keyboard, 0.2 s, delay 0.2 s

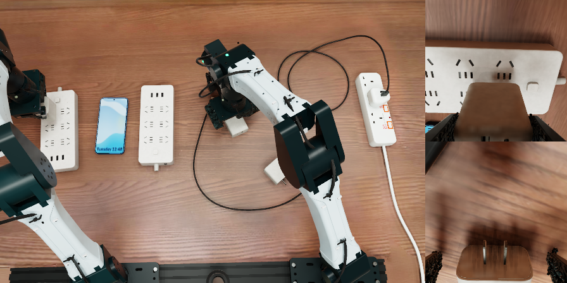R 57 887 341, 5 99 -11, 90 0 43, 77. L -408 809 343, 1 100 3, -14 -3 99, 47. Camera 905, 0 95 30, 100 0 0

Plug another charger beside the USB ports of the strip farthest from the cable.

R> r1 L> x44
